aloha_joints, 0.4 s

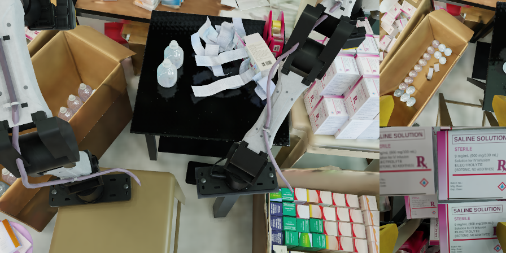R joints -37 128 134 -91 16 57, 325 -487 186, -10 -25 -96, -99 9 8, 92. L joints 13 78 99 -83 6 12, 280 231 321, 48 1 -88, 0 -100 -1, 94. Camera -248 -9 895, 42 -7 -91, -9 -100 4
[0.223, 1.354, 1.725, -1.452, 0.111, 0.203, 1.00, -0.651, 2.238, 2.337, -1.595, 0.272, 0.997, 0.98]

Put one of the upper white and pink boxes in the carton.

[0.223, 1.354, 1.725, -1.452, 0.111, 0.203, 1.00, -0.665, 2.146, 2.216, -1.527, 0.326, 0.945, 1.00]
